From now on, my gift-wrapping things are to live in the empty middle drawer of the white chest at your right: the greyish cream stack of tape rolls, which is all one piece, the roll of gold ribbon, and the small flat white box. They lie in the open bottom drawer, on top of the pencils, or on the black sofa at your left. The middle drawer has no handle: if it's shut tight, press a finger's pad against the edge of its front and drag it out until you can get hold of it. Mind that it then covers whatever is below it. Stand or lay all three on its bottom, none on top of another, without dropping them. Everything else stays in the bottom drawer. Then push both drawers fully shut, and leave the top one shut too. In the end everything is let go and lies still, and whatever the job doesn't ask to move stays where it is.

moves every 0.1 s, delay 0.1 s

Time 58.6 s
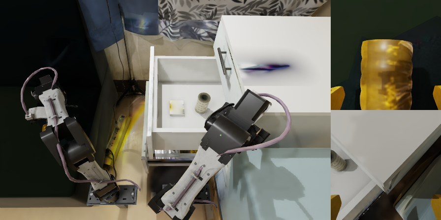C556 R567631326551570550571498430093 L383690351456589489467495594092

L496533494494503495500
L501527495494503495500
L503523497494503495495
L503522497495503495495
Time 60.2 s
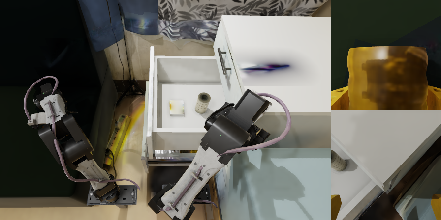C556 R567631326551570550571498430093 L382698350458590487470500595071

L502509498
L502509498
L505496499
L507482500
L516462505502506500500
L521444513507513504500
L535429521513526507500
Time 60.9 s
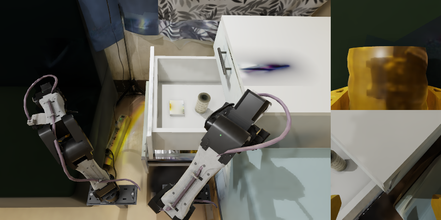C556 R567631326551570550571498430093 L386694348461591485474505596071

L547417522517535509500
L557417522517541509500
L563426520515544508500
L567436520514545507500
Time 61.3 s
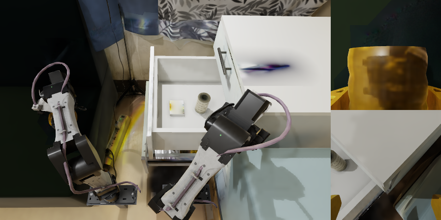C556 R567631326551570550571498430093 L401675354455588512507491599071

L569440518513546507500
L571441516514546506500
L572442514514546506500
L574446512514546506500
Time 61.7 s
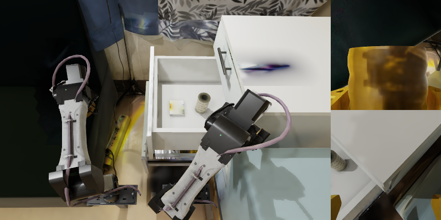C556 R567631326551570550571498430093 L426658362466582546559481579071

L576448511514547505500
L578451509514547505500
L579451508515547505500
L581453507515547505500
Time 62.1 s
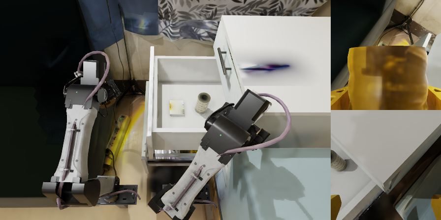C556 R567631326551570550571498430093 L451648367490576564590479539071

L582455505515547505500
L584462505513547505500
L586471505511547506500
L588480504510548507500
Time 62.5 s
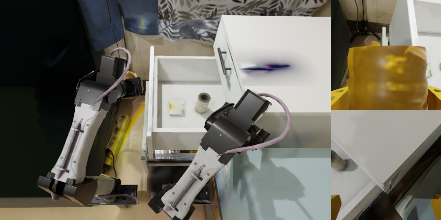C556 R567631326551570550571498430093 L477640370519570569598484490071

L588485502510548508500
L586498500508548509500
L584508499507548510500
L575525497505547512500
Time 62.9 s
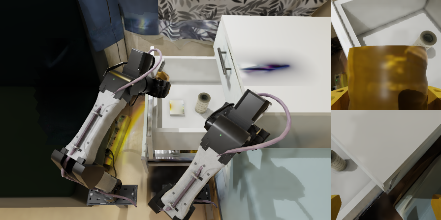C556 R567631326551570550571498430093 L504645373541573555583495445071

L569535496504546513500
L560543493503544512500
L555547492502542511500
L548551489500539509500
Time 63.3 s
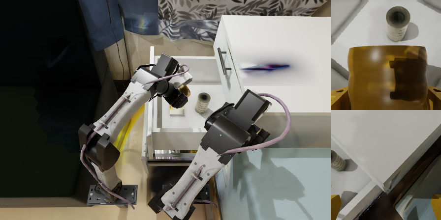C556 R567631326551570550571498430093 L522665373546583531552503415071

L543556487498538508500
L539558484497535506500
L535559480496532505500
L529552479497525503500
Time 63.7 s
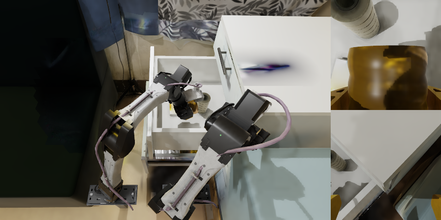C556 R567631326551570550571498430093 L532688371542590510520502402071

L523546480497520502500
L517533486498512499500
L514524490499507498500
L512515492499504497500
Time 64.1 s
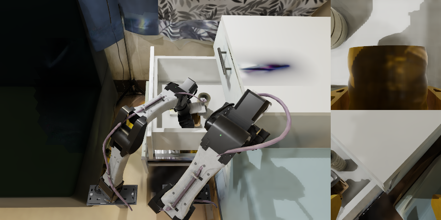C556 R567631326551570550571498430093 L536703368540592503506500400071

L511510492498503497500
L511508492498503497500
L511507492498503497500
L509507491498503498500
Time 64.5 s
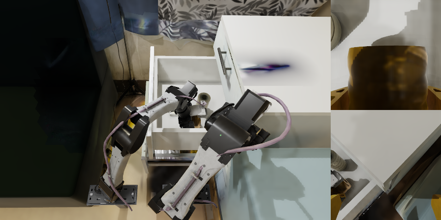C556 R567631326551570550571498430093 L537706368541591503505501400071

L507506491497502499500
L507506490497502499500
L507506490497502500500
L506506490497502500500
L507506490497502499500
L506506491497502500500
L506506490497502500500
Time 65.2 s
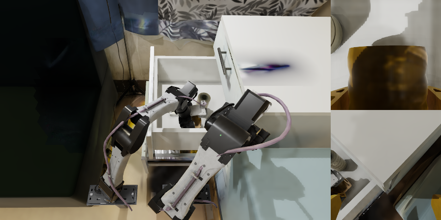C556 R567631326551570550571498430093 L538706368542591504505502400071

L506506491497502500500
L505506491497502500500
L502501496498501500500
L499497501500499500500
L499497501500499500519
L500496500500499500519
L500495500500500500511
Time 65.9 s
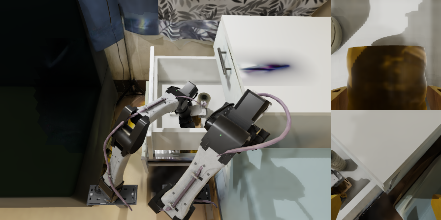C556 R567631326551570550571498430093 L538706368542591504505502400083

L500493500
L497480500
L496466501
L495441508506496493495
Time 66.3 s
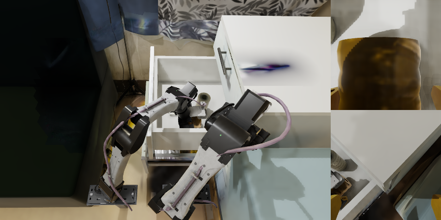C556 R567631326551570550571498430093 L536706365538592499505497400089

L494421515512493486495
L484403516517488479491
L476387517521483472491
L466389513520478468491
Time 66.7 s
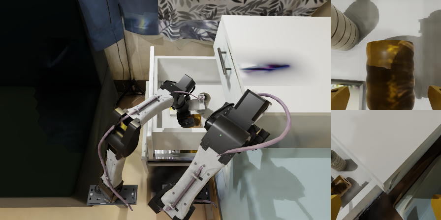C556 R567631326551570550571498430093 L533685371552584517513512402077

L459399507516476468493
L450415503509474467500
L444424503505472465500
L438438502500471462500
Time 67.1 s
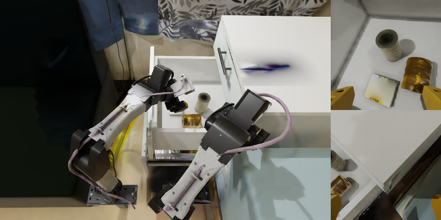C556 R567631326551570550571498430093 L522660374567560544539523411071

L435448500496472459500
L431465498491473458500
L430476498488475457500
L430491497486477456500
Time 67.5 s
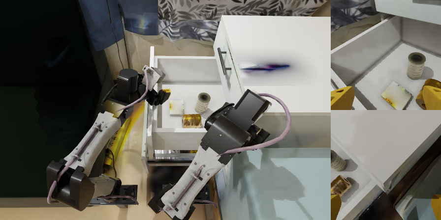C556 R567631326551570550571498430093 L497646378566527570573500432071

L430502497486478455500
L435523496482481455500
L441539497480484456500
L457556497476489460500
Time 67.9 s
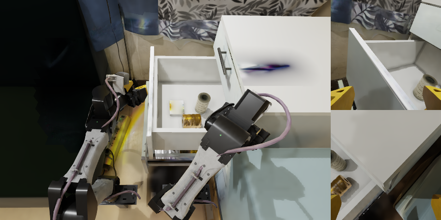C556 R567631326551570550571498430093 L473654379553509584580461454071

L470566497475492465500
L484574498472496469500
L490578499471498471500
L497576498471499473500
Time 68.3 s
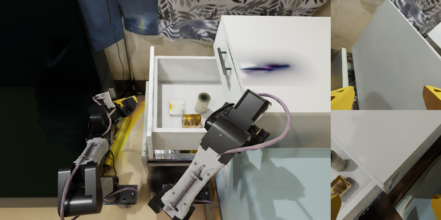C556 R567631326551570550571498430093 L466676379550514585567431472071

L502577497470500474500
L508575495470503474500
L512574495470505473500
L515563495473509473500
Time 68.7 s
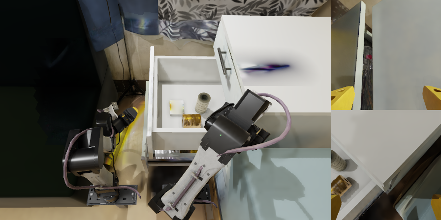C556 R567631326551570550571498430093 L468705378557527578547412497071

L517553496477511474500
L514530501485511478500
L510514504491509482500
L505500505497506489500
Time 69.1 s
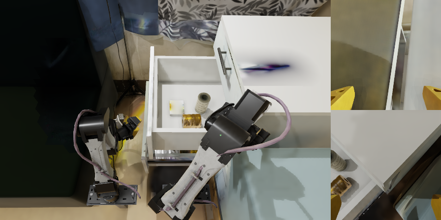C556 R567631326551570550571498430093 L473726375571530564525405517071

L501494506500503493500
L498490508502501496500
L497491509502500497500
L496491510
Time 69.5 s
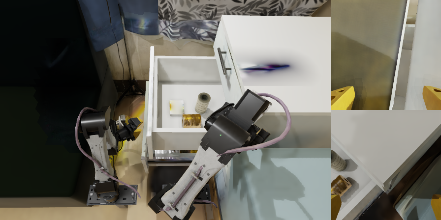C556 R567631326551570550571498430093 L475727374575527560519404520071

L495492510
L496493508
L498495504
L499496502
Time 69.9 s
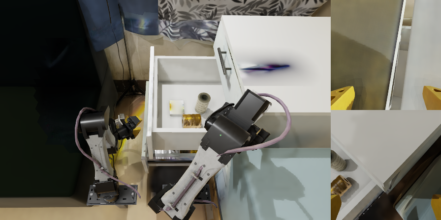C556 R567631326551570550571498430093 L474726376575526561518403519071

L499497502
L499497502
L500497502
L500498501
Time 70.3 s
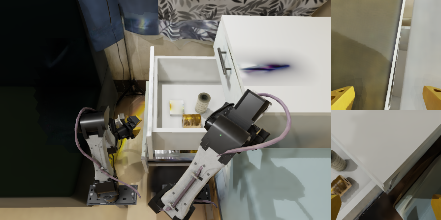C556 R567631326551570550571498430093 L474726376575525561517403519071

L500498501
L500498501
L500498501
L500498501
L500498501
L500498501
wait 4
L508500500500501501500
L516500500500502500500
L519500500
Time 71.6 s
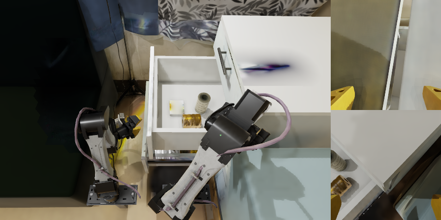C556 R567631326551570550571498430093 L475725376576525560518403517071

L520502500499502500500
L517505498497502500500
L518505496497504499500
L522504492498507498500
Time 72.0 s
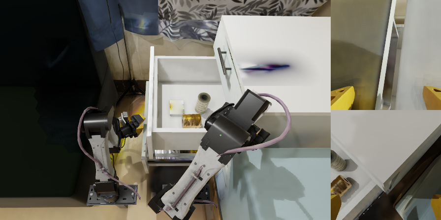C556 R567631326551570550571498430093 L478724378575525561519403516071

L527502489498509497500
L532502486497512496500
L536502482497515495500
L540501479497518495500
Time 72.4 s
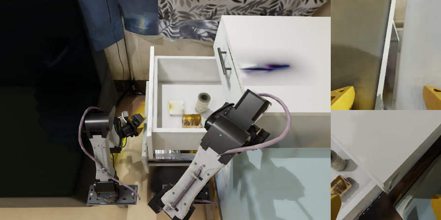C556 R567631326551570550571498430093 L479724379573525563520403515071

L542501476497520494500
L544499473496522493500
L547498469496524492500
L551497465496527492500
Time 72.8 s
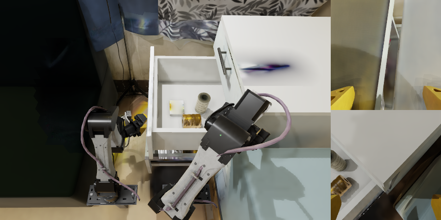C556 R567631326551570550571498430093 L484724379575525561521403513071

L556496461496529491500
L567495461498531492500
L579494461499532492500
L593492462500534492500
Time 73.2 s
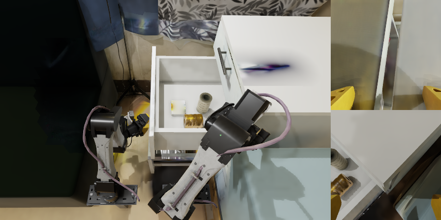C556 R567631326551570550571498430093 L487724379576525560520403514070

L603491463501536492500
L609489463502536492500
L609487463503535492500
L605486463503533492500
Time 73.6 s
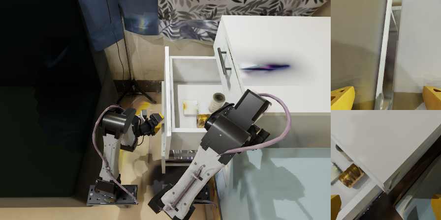C556 R567631326551570550571498430093 L509724379583523552520403511070

L600485463503531492500
L596485463502529492500
L593486464502527492500
L593486464502526492500
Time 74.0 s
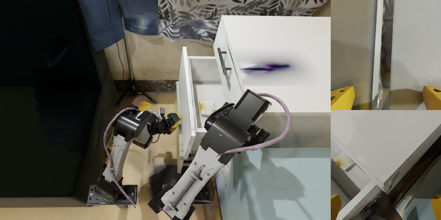C556 R567631326551570550571498430093 L530723379588520542519402507070

L594485464503526491500
L594485464503525491500
L593484463504524491500
L584485463504522492500
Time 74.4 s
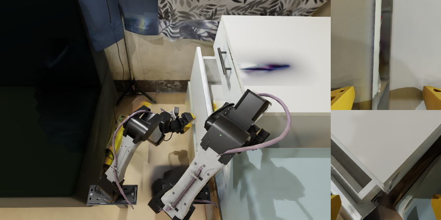C556 R567631326551570550571498430093 L546723379592516535515401506070

L575485463504520493500
L561485463503519494500
L550488464502517495500
L542492466502516495500
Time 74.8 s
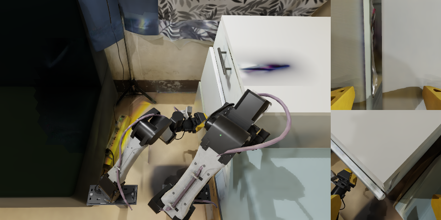C556 R567631326551570550571498430093 L563720378595511527511401502070

L537497469501514496500
L536498469501513497500
L537498469501513498500
L538496467501513497500
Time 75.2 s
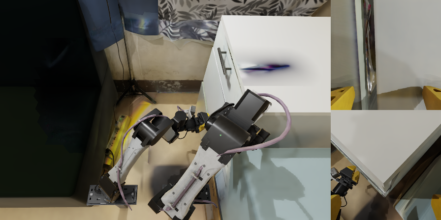C556 R567631326551570550571498430093 L565719377596510525510401501070

L538494464502514497500
L538492461503515496500
L540489458503516496500
L541490457503516494500
L541491455503517493500
L540495455503517491500
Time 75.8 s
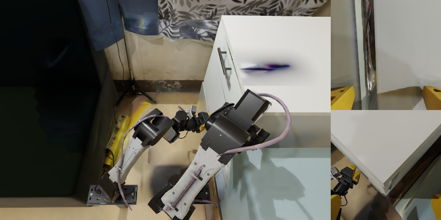C556 R567631326551570550571498430093 L566719377597509524509400500070

L540499455502517489500
L541499456501516491500
L542499456500515495500
L544498451500516497500
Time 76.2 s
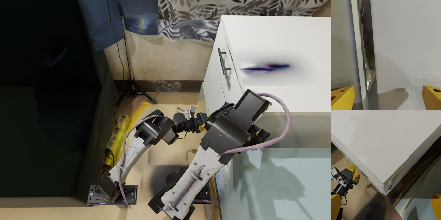C556 R567631326551570550571498430093 L565720377597502523502400498070

L541498455500515497500
L541498456500515497500
L541498456501515497500
L541498455501515497500
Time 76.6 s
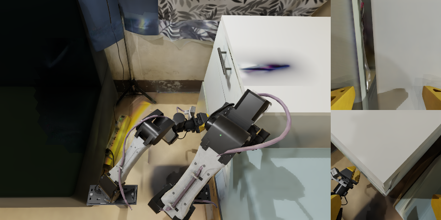C556 R567631326551570550571498430093 L565720377597502523502400499070

L541498455501515497500
L541498455501515497500
L520499475501508499500
L499500495500501500500
L479494492
L459489488499501500500
L445485486
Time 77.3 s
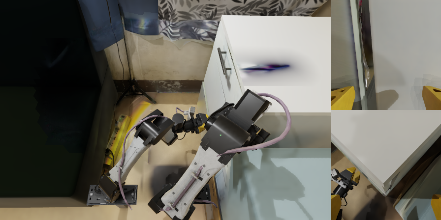C556 R567631326551570550571498430093 L561718374598501521501400498070

L439483490
L451488489
L464493486498502501500
L481499487498503502500
